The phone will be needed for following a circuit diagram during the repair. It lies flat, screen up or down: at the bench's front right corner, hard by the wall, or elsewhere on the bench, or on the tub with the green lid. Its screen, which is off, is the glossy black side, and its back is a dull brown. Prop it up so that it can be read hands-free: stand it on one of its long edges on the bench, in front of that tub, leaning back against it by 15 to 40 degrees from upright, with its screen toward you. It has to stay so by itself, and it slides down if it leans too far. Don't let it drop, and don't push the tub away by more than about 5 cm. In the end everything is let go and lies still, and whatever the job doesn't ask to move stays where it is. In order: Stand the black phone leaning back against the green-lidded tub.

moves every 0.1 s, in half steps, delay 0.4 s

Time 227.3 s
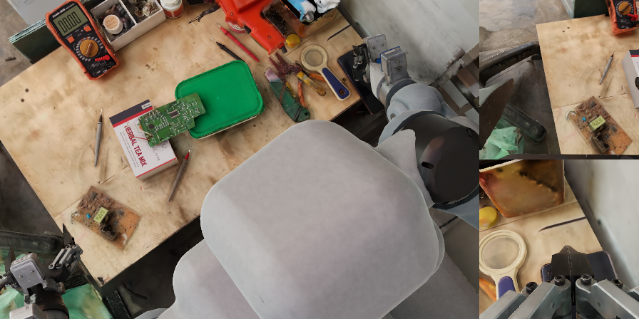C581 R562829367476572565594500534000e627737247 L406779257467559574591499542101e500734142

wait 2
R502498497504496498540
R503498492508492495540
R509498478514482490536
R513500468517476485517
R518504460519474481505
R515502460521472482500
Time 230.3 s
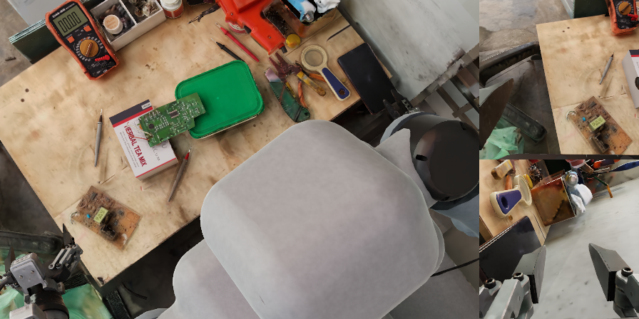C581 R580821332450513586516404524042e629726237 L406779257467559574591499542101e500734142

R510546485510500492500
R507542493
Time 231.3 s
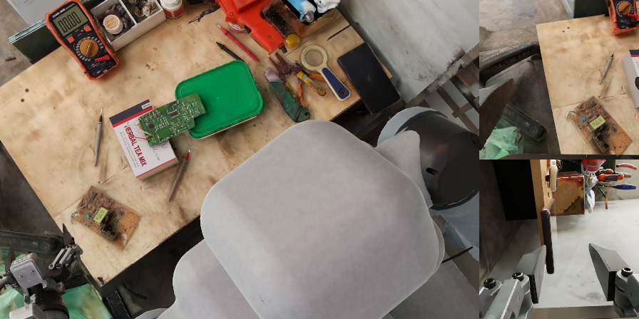C581 R586839327449500586500400500042e616749246 L406779257467559574591499542101e500734142

R498518496
R499514494
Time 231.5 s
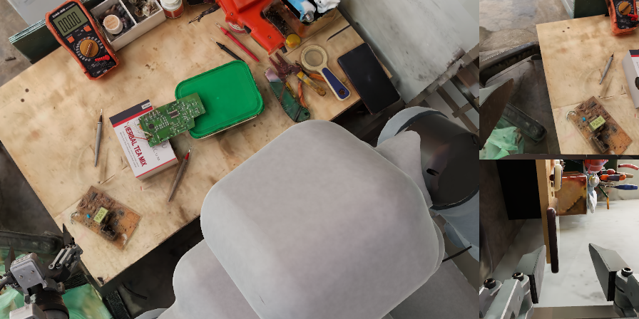C581 R586840327449500586499400499042e616750247 L406779257467559574591499542101e500734142

R499508494
R499504494
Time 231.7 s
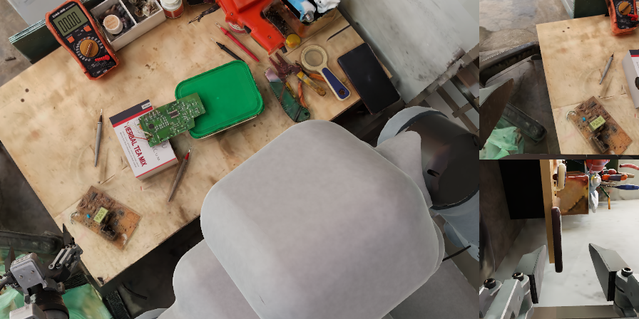C581 R586841327449500586499400499042e615751248 L406779257467559574591499542101e500734142

R498504496
R498504496
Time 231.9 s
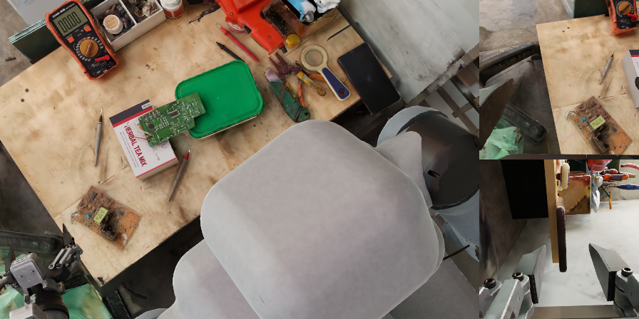C581 R587842327449500586499400499042e614752249 L406779257467559574591499542101e500734142

R498504496
R498504496
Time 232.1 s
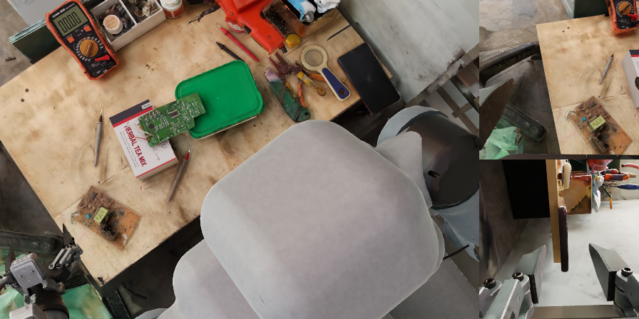C581 R587842327449500586499400499042e614753249 L406779257467559574591499542101e500734142

R499504497
hold
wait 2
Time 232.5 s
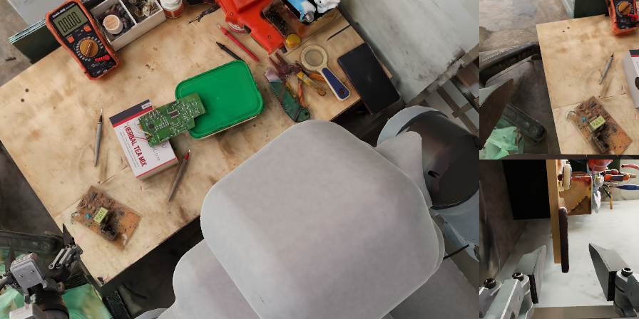C581 R586842327449500586499400500042e614753249 L406779257467559574591499542101e500734142

hold
R494500510 L505500503500504500460
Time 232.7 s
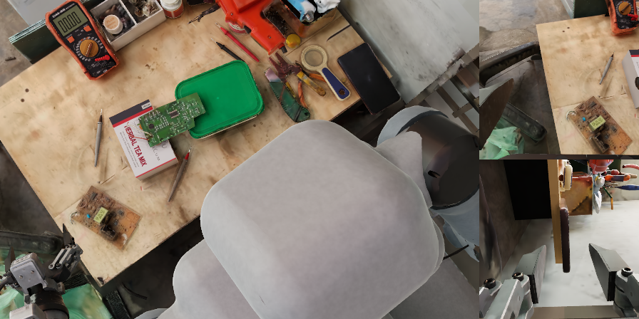C581 R586843326449500586499400500042e614753249 L406779257467559574591499542101e500734142

R486500522 L511500509500508500460
R479498534 L520500517499516502460e458474474
R478496543 L529502521497524501470e443466467
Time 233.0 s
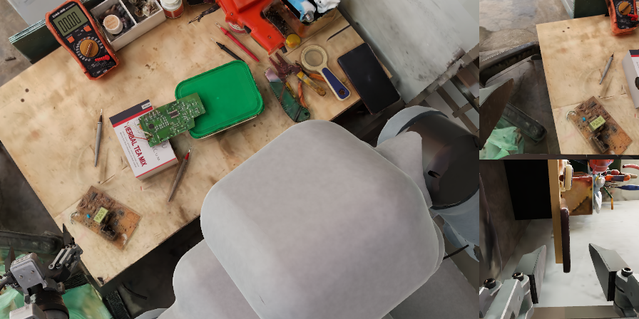C581 R586843326449500586499400500042e614753249 L406779257467559574591499542101e500734142

R481494542 L536506522494528501481
R485492540 L535504524496528502491
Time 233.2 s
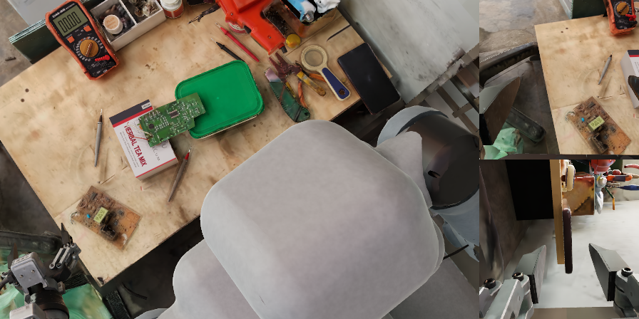C581 R585844327448501586499400501042e613753250 L406778258469559575592499539073e498733141

R493494526502502501460 L533502526497528501500
R500494514503502502460 L533502526497526501500
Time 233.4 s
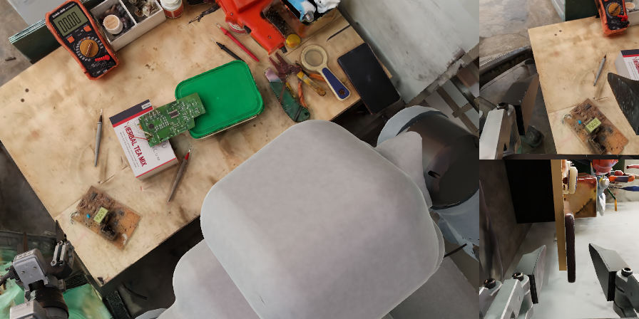C581 R583844330448501586499400501042e613753250 L408778260473558576594499534057e495731139

R503496507502500501468 L532500527499526502500e430480487
R502498504500500500488 L534498528499528502500e426478489
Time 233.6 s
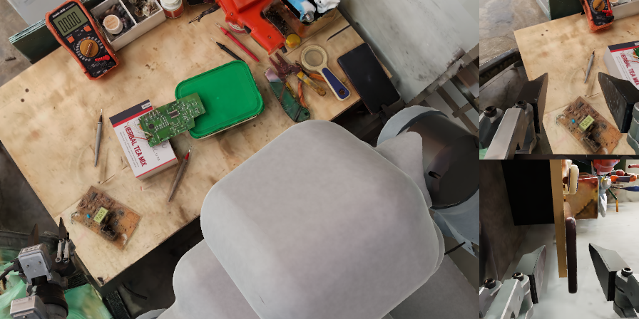C581 R580844334448501586500400501042e613754251 L413778264482559578598501522043e487729137

R503500502500500500492 L535504524496528502500
R503500502500500500492 L533502526496528502500
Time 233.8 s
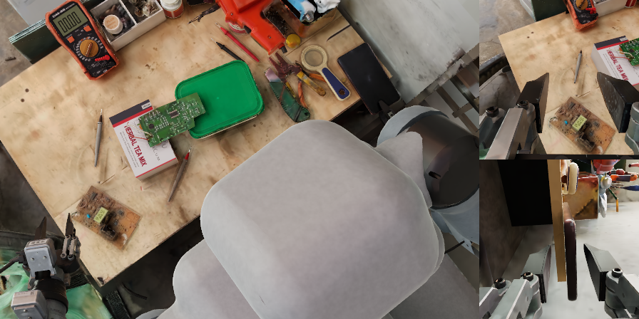C581 R580843335449500586500400500013e613754251 L416778266489560579599501513043e481727136

R502488501501500498492 L532500527497528501500
R500478500 L531498526497528501500
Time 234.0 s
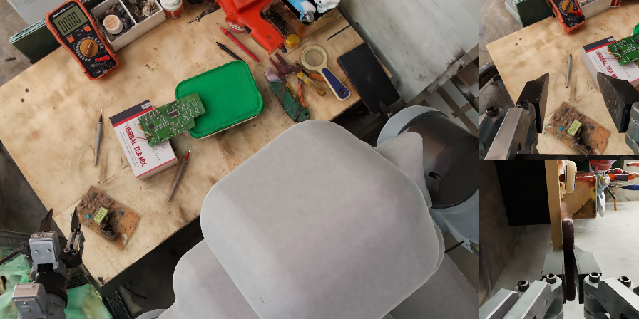C581 R580843335449500586501400500009e613754251 L420778269497560580600502503043e475726135

R494450501 L531498526499528502500
R491426504506498499492 L531498529499528502500
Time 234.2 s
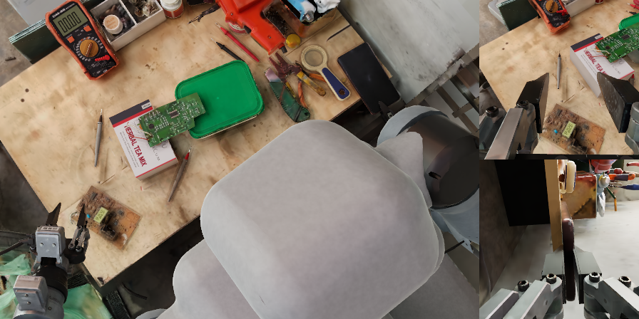C581 R580843335449500586501400500009e613754251 L424778272504562579600503493043e467724135

R493440503507498500492 L518500516499516502500
R489442503511494497492 L515500514499512502500
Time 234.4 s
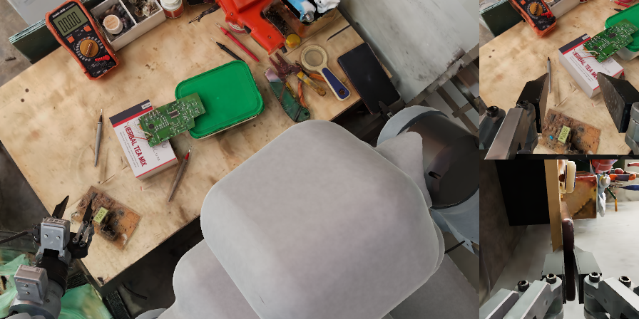C581 R580842335448501586499400501009e615752250 L427778274512562577598503483043e460724136

R483432504516492493492 L521502515497516501500
R483426504518492494492 L522498518499518502500e442484518
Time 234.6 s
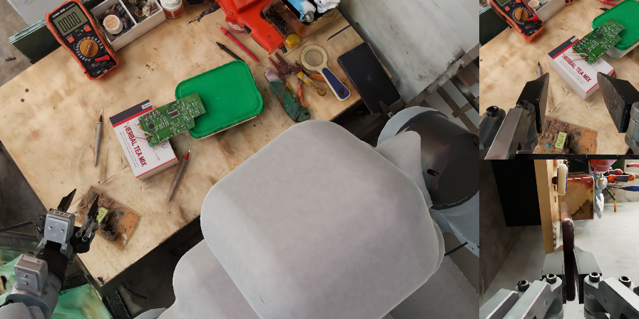C581 R579838335448501586499400501009e616749247 L430778276517563576597503475043e455723137

R474428500521488492492 L522498521499520502500
R464428497526484488492 L527502521497524501500
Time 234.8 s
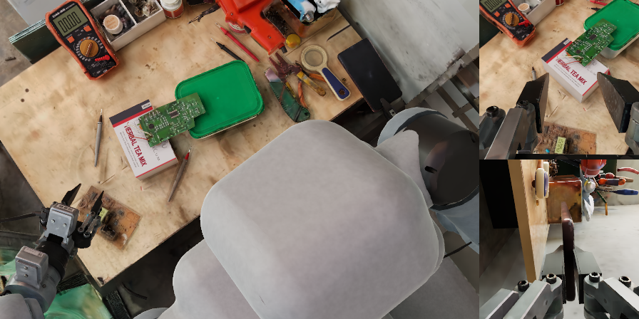C581 R579833335447500585498400499009e619745245 L432778278521563575595504470043e450723138

R475444499521490492492 L520500517499518502500
R464462494522488490492 L519500519499518502500
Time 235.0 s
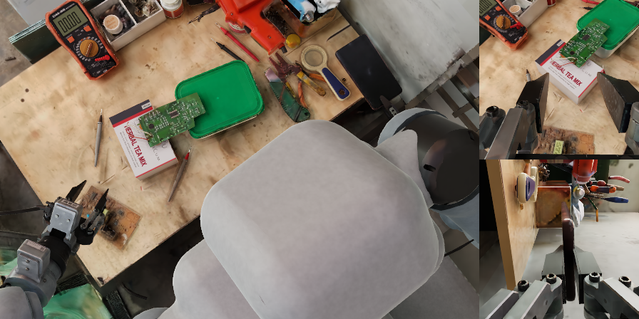C581 R577827335445497583495400493009e622742244 L434777280525564573593504464043e445722140

R447470483529484487492 L528500522499524502500
R435472483532482487492 L531498526498528503500
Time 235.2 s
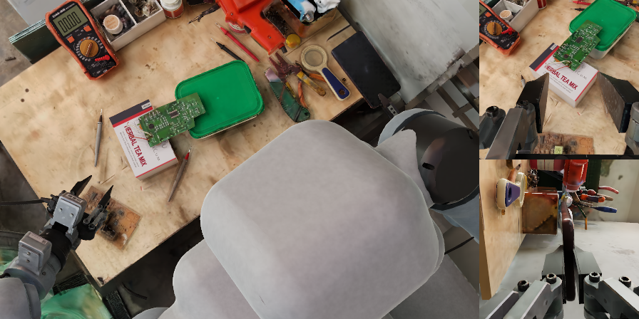C581 R573820335440492579491402484009e624739244 L438777282532564569589504455043e438719142

R431478483532482487492 L532500527496528502500
R432478481532482487492 L530500528496528502500
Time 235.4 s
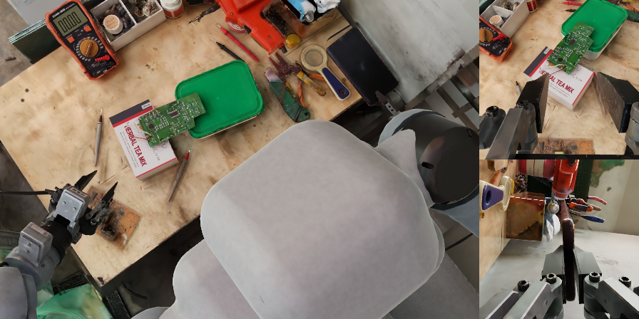C581 R571817334436490577487404477009e625738244 L440777284536565567587504450043e431717146

R431476483532482487492 L528500527498526503500
R432476481532480487492 L530498528499526502500
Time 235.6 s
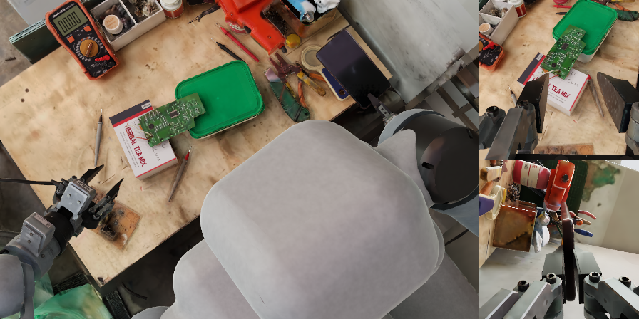C581 R566815332432486572485406468009e624739245 L442777286540565564583504444043e426715149

R432476481532480487492 L532496532500528500500
R433478482532482487492 L528494534499528502500
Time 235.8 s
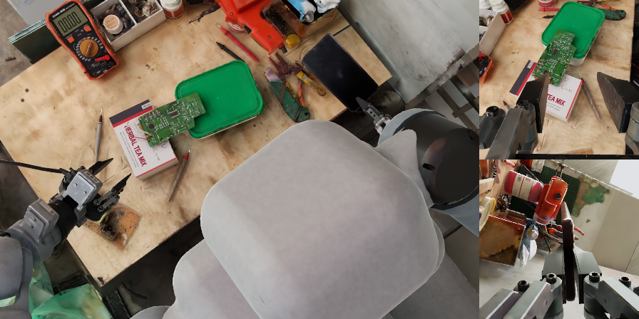C581 R560814330427483566482411457009e624741246 L446777288546566559576504436043e418712155

R432478481532482487492 L528494534499526502500
R432478481532482487492 L530494535499526502500
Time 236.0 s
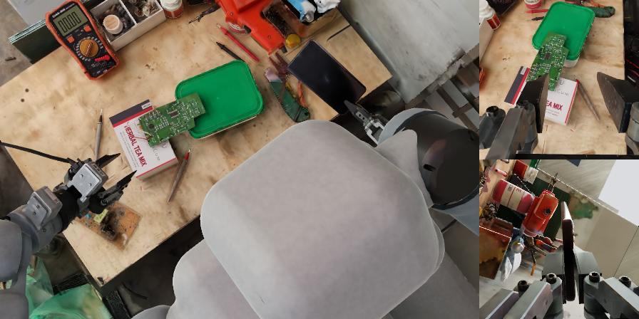C581 R553812328422481559480418447009e624742247 L449777290551567553570504428043e414715160

R432476481532480487492 L530496531499526502500
R432476481532480487492 L529496532499526502500
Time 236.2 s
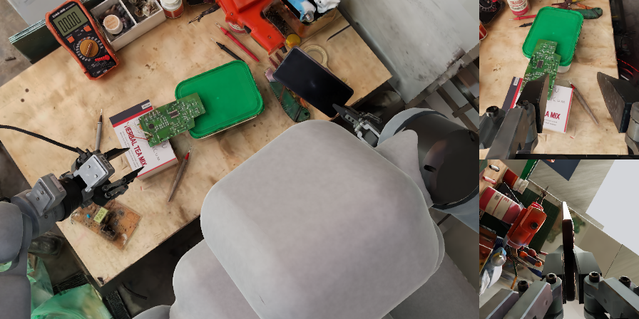C581 R547811326417479552479425437009e624743249 L453777293556568547562503422043e413723167

R432476481532482487492e489510491 L530496531499528502500e472512582
R430476480532482487492e481512481 L530496531499528502500e469498584
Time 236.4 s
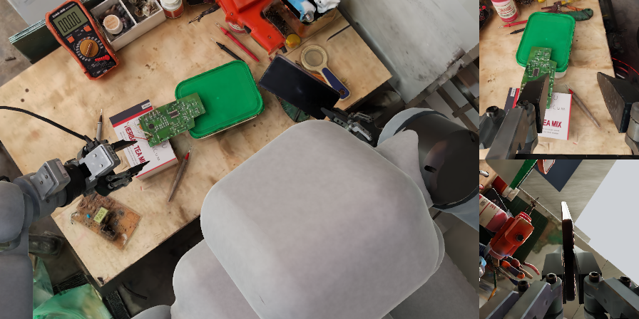C581 R541810324413479544479434428009e624743251 L456777296560569541554503416043e411730174

R435474487532484487492 L527498529498528503500
R435472490533484488492 L530500531499528502500
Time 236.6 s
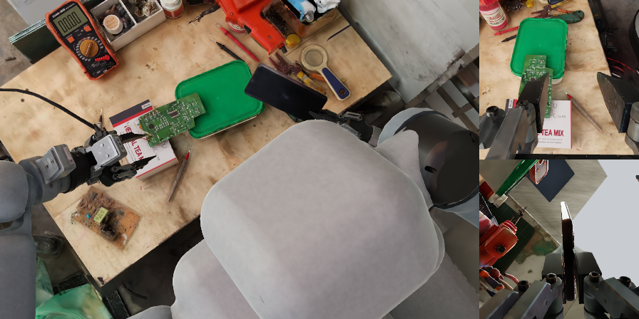C581 R534808322409480536481443420009e625743252 L460777298563569535546503411043e410734182

R432472484533482488492e478514482 L530498531499526502500
R432472481532482487492e469518474 L530502528496524502500e479480583
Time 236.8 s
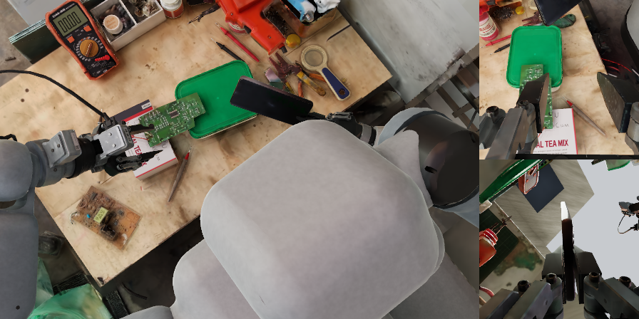C581 R527807319405483526484453413009e624744252 L463776301566570528537503407043e408736191

R434470489532484487492 L531502529498526503500e477468582
R435470490531484489492 L534520521498520503500
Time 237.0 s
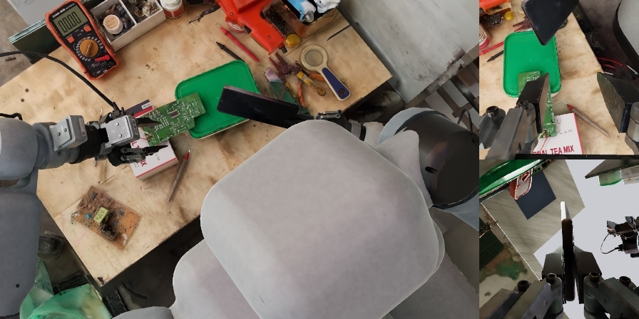C581 R521806318403486519487464408009e623745251 L466776303568570521527502404043e406737199

R439472488530484490492 L543532515499512502500
R460478492519490496492 L528528504e493486519
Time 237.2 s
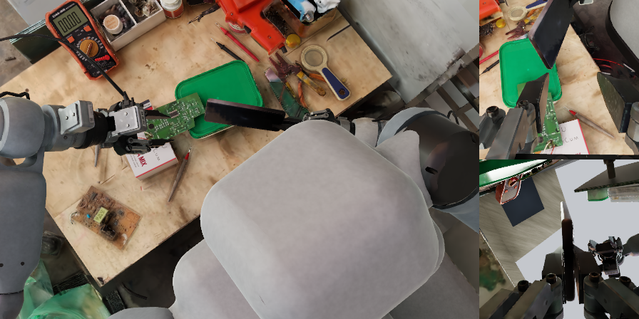C581 R514805315401490510492475403009e622746251 L470776306570571514518502402043e405737208

R477482495510494499492 L526524500e486476510
R484490495506496499492 L516526501
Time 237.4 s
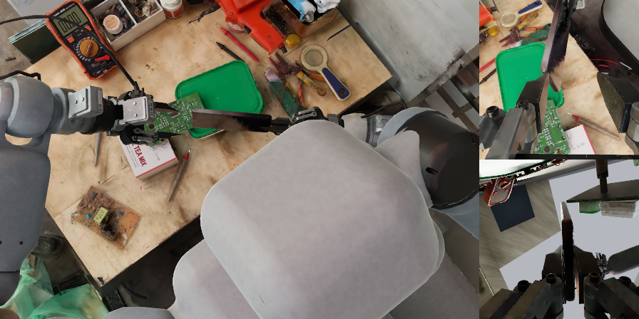C581 R508804314400495504497486401009e620747249 L473777309570571508509502400043e403735215

R486490496 L523526498
R488490497504498500492 L522520499
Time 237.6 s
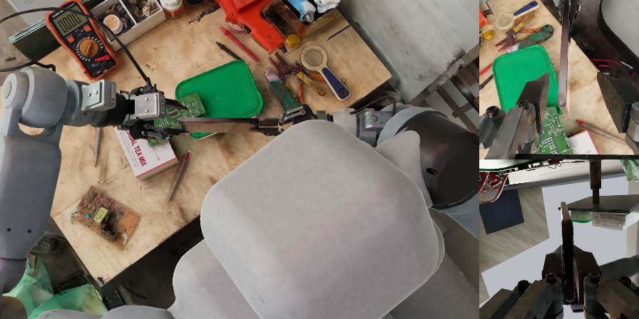C581 R503801313400499498502496400009e619748250 L479780310570571505506501400043e403735219

R490492496 L518518497e489480510
R489490498504498500492 L515512498e485470509
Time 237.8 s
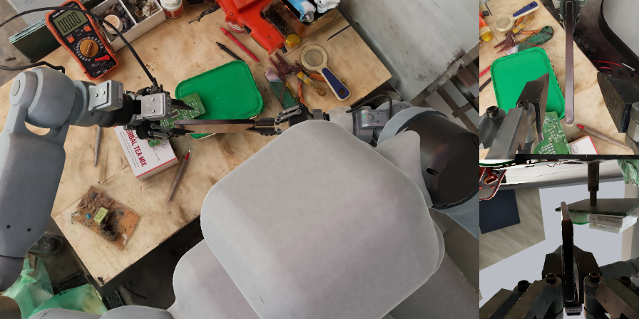C581 R501801313400501497503498400009e619748250 L480783310569572505506501400043e403734220

R492492497e508498510 L505512496
R496492500e510496511 L508510498
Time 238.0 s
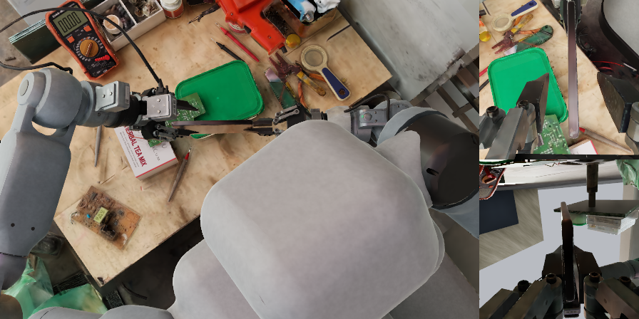C581 R501801312400501496504498400009e619748250 L481784310569572505506501400043e403734221

R497494498 L510510499
R497494498 L512510500e493486507
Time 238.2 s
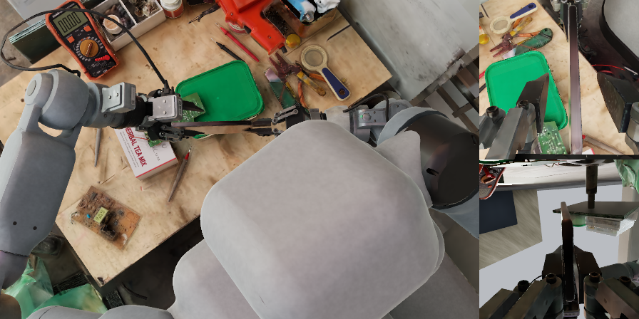C581 R500801312400502496504500400009e619748251 L484786310570571505506501400043e402732221

R498494499 L511510497e492482509
R498494499 L502506497
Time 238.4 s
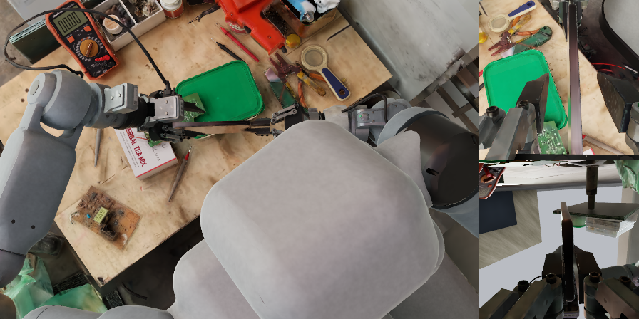C581 R500801312400502496504501400009e620748251 L484787310569572505506501400043e401731222

R498496499
hold
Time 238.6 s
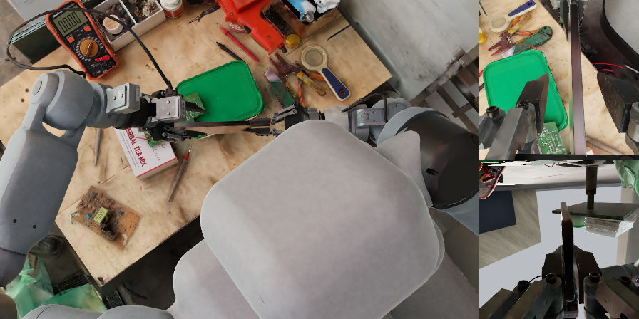C581 R500801312400502496504501400009e620748252 L485787310570572505506501400043e401731222

hold
hold
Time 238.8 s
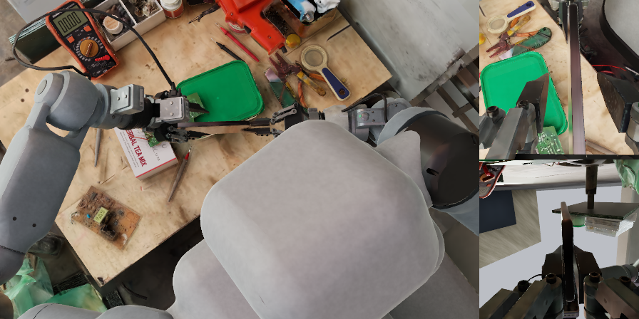C581 R500800312400501496504501400009e620748252 L486788310570572505506501400043e401729223

L500500500500500500460
L500502500500500500460
